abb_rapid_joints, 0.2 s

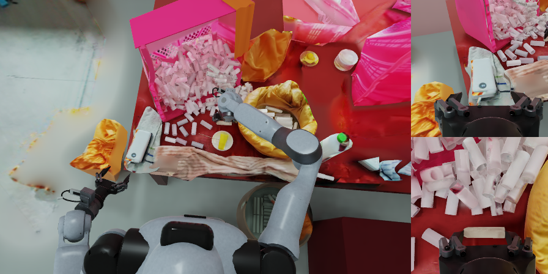R joints -157 -71 98 65 154 -35 49, 602 -84 22, 16 1 -99, 1 -100 -1, 75. L joints 121 -71 -72 -136 -26 30 29, 293 341 145, 78 -20 -60, -26 -97 -2, 90. Camera 59 -27 1273, 34 2 -94, 8 -100 1
T_ROB_R: MoveAbsJ [-157.1,-71.1,98.2,64.7,154.4,-34.8,48.6], vmax, fine, tool0;
T_ROB_R: g_MoveTo 74.6;
T_ROB_L: MoveAbsJ [121.3,-70.9,-72.0,-136.1,-25.6,29.8,28.9], vmax, fine, tool0;
T_ROB_L: g_MoveTo 89.8;

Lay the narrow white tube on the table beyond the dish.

T_ROB_R: MoveAbsJ [-157.4,-71.4,98.1,64.0,154.0,-34.9,48.2], vmax, fine, tool0;
T_ROB_R: g_MoveTo 63.9;
